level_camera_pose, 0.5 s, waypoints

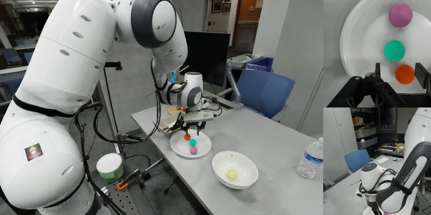R 137 570 687, 2 100 0, -100 2 -3, 56. Camera 641, -3 50 87, 100 6 0
R534643422502600500400502497056

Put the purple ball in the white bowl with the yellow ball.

R533640402500600499400500495056
